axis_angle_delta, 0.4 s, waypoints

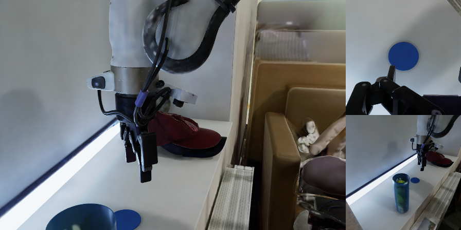R 563 44 134, 1 0 -100, -71 70 0, 86. Camera 313 509 420, 33 -89 -30, -94 -35 0

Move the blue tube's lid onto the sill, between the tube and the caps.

position: -0.2 0.1 0.3; rotation: -0.29 0.60 0.75 0.1
